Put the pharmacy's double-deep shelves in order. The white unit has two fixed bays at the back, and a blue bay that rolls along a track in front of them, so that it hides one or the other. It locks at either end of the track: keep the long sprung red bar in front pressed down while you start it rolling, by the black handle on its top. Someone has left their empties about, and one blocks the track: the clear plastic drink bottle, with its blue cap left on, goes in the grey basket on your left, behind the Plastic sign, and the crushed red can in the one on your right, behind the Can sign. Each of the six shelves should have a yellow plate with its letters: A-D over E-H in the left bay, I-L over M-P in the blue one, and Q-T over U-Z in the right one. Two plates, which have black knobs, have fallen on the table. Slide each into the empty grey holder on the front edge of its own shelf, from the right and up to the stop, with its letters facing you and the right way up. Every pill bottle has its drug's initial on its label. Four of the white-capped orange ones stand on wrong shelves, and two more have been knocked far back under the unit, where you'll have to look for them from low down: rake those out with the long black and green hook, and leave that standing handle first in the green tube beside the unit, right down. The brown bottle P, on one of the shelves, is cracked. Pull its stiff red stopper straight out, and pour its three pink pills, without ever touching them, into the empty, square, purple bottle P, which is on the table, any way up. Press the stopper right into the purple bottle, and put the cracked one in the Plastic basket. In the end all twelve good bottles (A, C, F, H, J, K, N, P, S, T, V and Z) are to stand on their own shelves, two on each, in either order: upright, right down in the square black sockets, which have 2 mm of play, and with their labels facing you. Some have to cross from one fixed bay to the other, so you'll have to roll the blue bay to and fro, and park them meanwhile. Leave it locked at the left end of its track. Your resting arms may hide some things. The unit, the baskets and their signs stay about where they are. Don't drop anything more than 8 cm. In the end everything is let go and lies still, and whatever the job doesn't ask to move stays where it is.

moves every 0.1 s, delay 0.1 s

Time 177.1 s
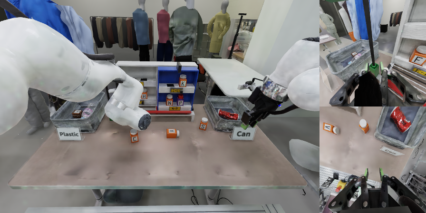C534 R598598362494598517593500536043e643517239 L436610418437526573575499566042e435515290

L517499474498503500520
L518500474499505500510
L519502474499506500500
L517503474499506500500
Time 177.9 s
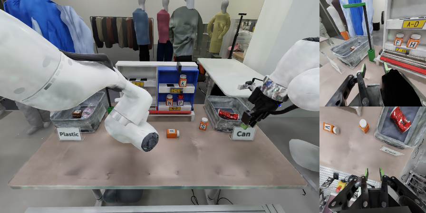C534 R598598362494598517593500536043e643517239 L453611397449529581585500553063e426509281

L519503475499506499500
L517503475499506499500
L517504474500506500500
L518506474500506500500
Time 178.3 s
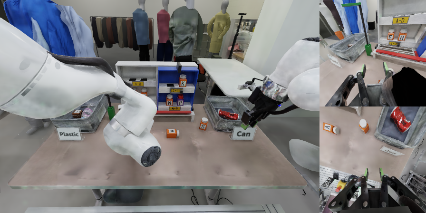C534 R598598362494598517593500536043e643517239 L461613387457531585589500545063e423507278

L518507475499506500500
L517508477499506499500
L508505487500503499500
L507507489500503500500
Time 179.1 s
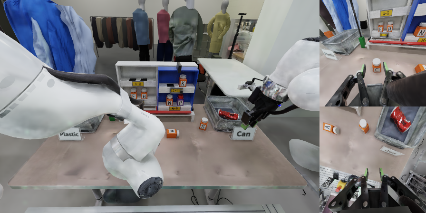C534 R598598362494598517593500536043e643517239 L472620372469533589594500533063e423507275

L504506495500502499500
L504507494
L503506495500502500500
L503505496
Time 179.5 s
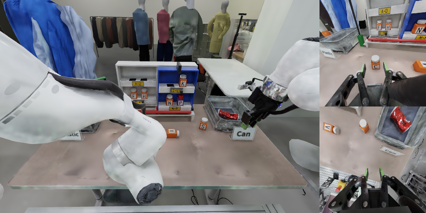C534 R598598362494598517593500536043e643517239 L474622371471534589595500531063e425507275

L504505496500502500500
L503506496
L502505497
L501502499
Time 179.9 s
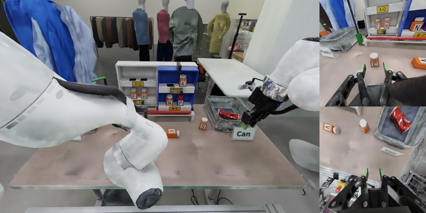C534 R598598362494598517593500536043e643517239 L475624369472534590596500529063e426508274

hold
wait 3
R490493507504501501500 L497508508
R480487514508503502500 L495516516
R474484517510504501500 L494519522
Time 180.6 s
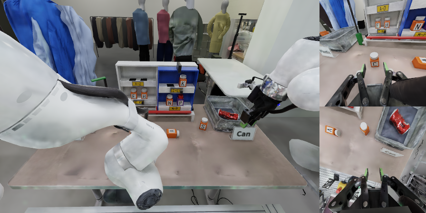C534 R595596364493598521594499535043e643517240 L474626371472534590596500529063e428508275

R476486517509504501500 L496515522500501500500
R477485518510504501500 L497508519
R477484518510503501500 L495507519
R477485517510503501500 L497505514
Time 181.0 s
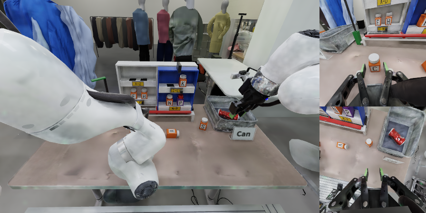C534 R585590371492593535596497529043e640514241 L472632379472534590596501529063e435511278

R477485518510504501500 L499504509
R477484518511504501500 L501501504500501499460
R477484518510504501500 L500501503500501499460
R478485518510504501500 L499501502500500500460
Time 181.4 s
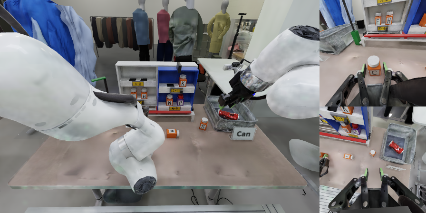C534 R574583379492587549597495524043e635512243 L471633382473534590596500529055e436512280

R478484519510504501500 L499500500500500500460
R477484518511504501500 L500500500500500500461
R478484518511504501500 L500500500500500500461
R478484518511504501500 L500487501500499500461
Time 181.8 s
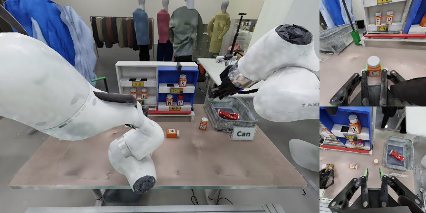C534 R563576387493577563598495517043e626508247 L471633383473534590596500529039e435512279

R477484519510504501500 L500474502
R477483519510504502500 L498464507500495500490
R477483519511504502500e470495507 L495467511500492500490
R478483518511504501500e470496506 L496472514500490501490
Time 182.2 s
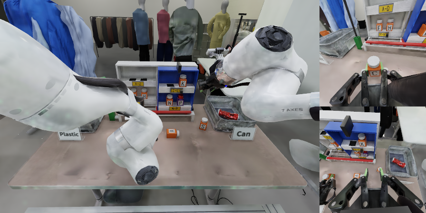C534 R554570394494569573599495512043e618506250 L470623385469534589594499533039e429509278

R477484518511505501500 L499472514500491501490
R476482518511505501500 L497471514499491500490
R477482519511504501500 L496470515499491500490
R477483519510503502500 L495470514499492500490
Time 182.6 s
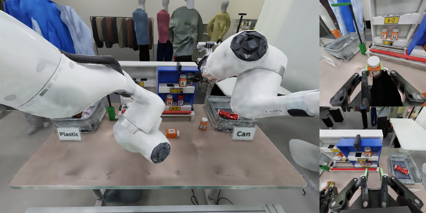C534 R545563401498557582600496505043e607504254 L469611391457534584589499546039e427509279

R477482519511504502500 L496470513500493501490
R476482518511504501500 L495471512500495501490
R475482518511504501500 L494470513500496500490
R477483518511504501500 L495470513
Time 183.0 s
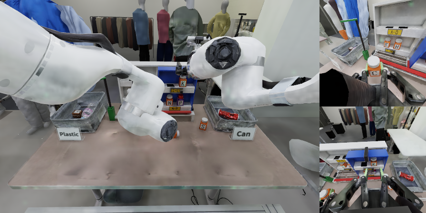C534 R535556408501544590600498500043e601504260 L467599396449534580584500554039e425508279

R478483519511504501500 L494469513
R487489510506502501500 L495471514
R496495503 L495471516500502501490
R502498499 L496472519500505501490
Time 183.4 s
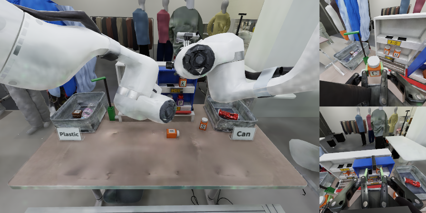C534 R527552414504535594600500496043e598504268 L465586402449534579584500554039e420507278

R501498498 L495474520500506500490
R500498499 L494478524500508500490
R500498499 L496480526500509500490
L497486529500511500490
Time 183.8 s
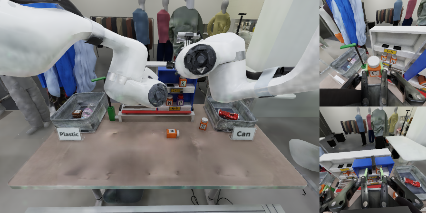C534 R528551414504535594600500496043e598504267 L464576411457534584589500546039e414506278

L497488531500512500490
L499495533500513500490
L499499534500513500490
L501500521500508500490
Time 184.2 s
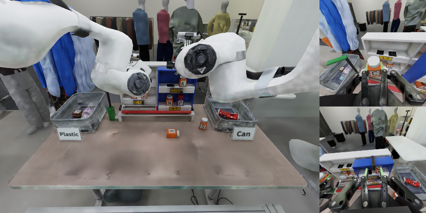C534 R528551414504534594600500496043e598504267 L463573424472534590595500530039e412506280

L501501518501508500490
L503499517501509500490
L499502522500509500490
L498500515500505500490
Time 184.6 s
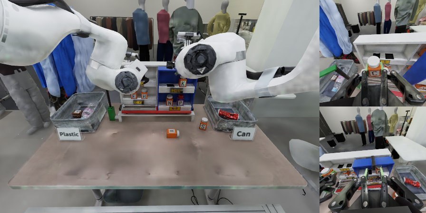C534 R528551414504534594600500496043e598504267 L463574432483534592598500518039e414507283

L502499510501505500490
L501500509501505500490
L498500511500505500490
L500499510500504500490
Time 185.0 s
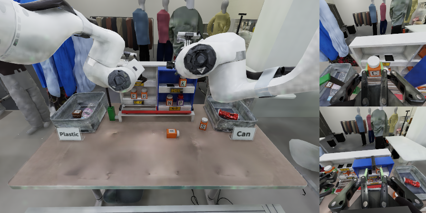C534 R528551414504534594600500496043e598504267 L463574436490534593599500510039e416508286

L501499508500504500490
L500500508500504500490
L499500509500504499490
L500499507501503499490
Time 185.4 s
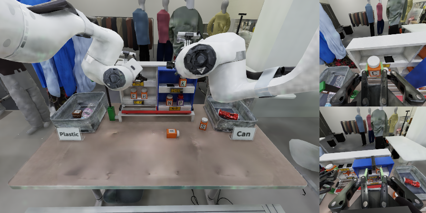C534 R528551414504534594600500496043e598504267 L463574439495535594600500505039e418509288

L500500504
hold
L500498501
L500498501
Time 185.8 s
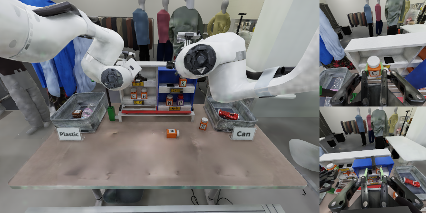C534 R528551414504534594600500496043e598504267 L463575441497534594600500503039e419509289

hold
hold
hold
L500500510
L500501520
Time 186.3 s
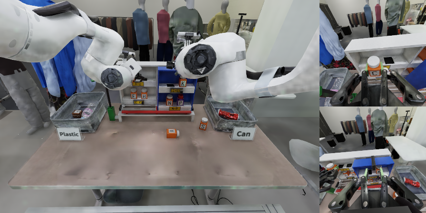C534 R528551414504534594600500496043e598504267 L463574441497534594600500503039e420510290

L500502527
L501502524
L501500515
L501501511
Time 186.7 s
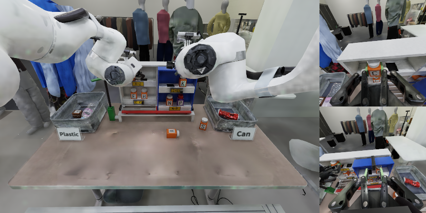C534 R528551414504534594600500496043e598504267 L463575450497534594600500503039e425514296

L501503510
L501503511
L501505506
L500505502
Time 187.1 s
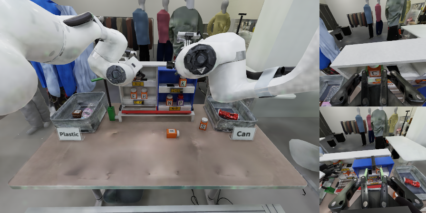C534 R528551414504534594600500496043e598504267 L463576454497534594600500503039e428516299

L500505500
L500506500
L501507500
L500506500
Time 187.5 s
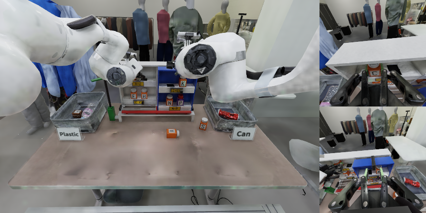C534 R528551414504534594600500496043e598504267 L463578454498534594600500503039e428516300

L500503500
L500503500
L500503499
L500503499
